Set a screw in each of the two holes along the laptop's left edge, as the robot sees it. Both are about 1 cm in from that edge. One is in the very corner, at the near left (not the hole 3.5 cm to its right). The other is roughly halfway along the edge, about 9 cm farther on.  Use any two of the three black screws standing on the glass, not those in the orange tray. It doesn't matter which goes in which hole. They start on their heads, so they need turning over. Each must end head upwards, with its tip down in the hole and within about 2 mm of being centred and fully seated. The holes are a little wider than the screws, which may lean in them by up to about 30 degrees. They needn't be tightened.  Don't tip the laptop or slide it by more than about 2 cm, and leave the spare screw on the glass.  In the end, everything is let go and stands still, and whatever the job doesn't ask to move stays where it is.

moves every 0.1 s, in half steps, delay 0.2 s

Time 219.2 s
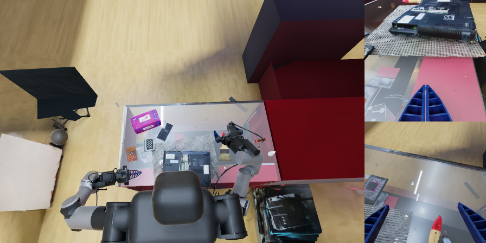C567 R555780361472559576594501534102e562771254 L427821300591534522523500403001e371745246

L500500500500500500512
L500500500500500500509
hold
hold
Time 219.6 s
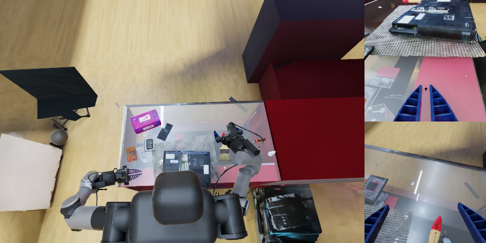C567 R555780361472559576594501534102e562771254 L427821300591534522523500403012e371745246

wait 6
L500494500
L500486500
L498486500495500516500
L498490500492498532500
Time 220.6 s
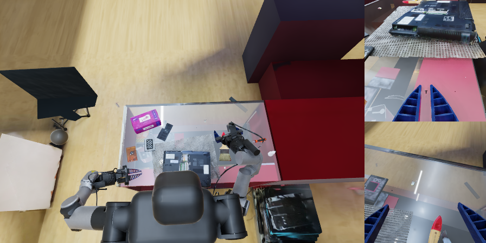C567 R555780361472559576594501534102e562771254 L427820300592534521523500403012e370743246

L502492496492500536500
L503498490492502534500
L504498494492502536500
L504498498492502536500
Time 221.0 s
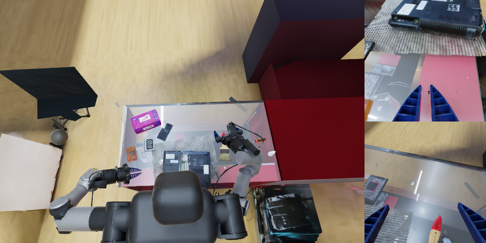C567 R555780361472559576594501534102e562771254 L426819301582554520524500403012e364730246

L504496498494504534500
L504496500494504534500
L504496502494502536500
L506496500496504530500
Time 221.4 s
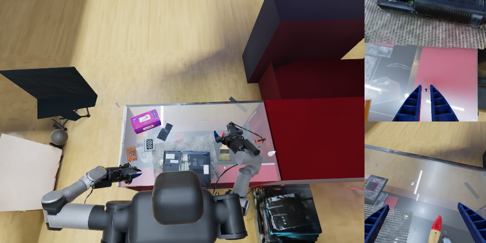C567 R555780361472559576594501534102e562771254 L427819300565574515524499403012e362717251

L504496504497504522500
L504494506497504526500
L502496502494502532500e505506522
L506496502494504536500e509522528
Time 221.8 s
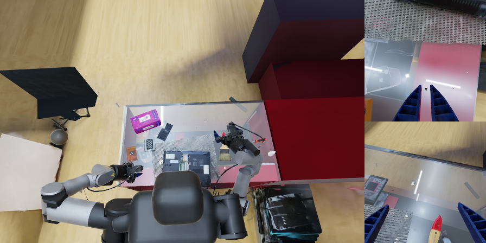C567 R555780361472559576594501534102e562771254 L427819300549587511524499403012e363711259

L508496506496504534500
L508498502494504534500
L510498503494502534500
L510500505494502534500
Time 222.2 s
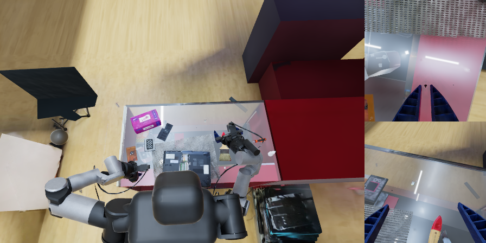C567 R555780361472559576594501534102e562771254 L426819300524597505524499403012e365715265

L508502504492504534500
L506502502495502518500
L506500502
hold
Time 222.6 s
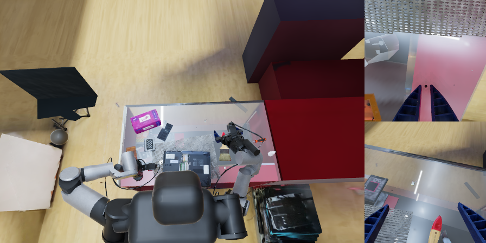C567 R555780361472559576594501534102e562771254 L427820300501600500523500403012e372723277

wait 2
L498506498
L498510500
L498510498
L502508496
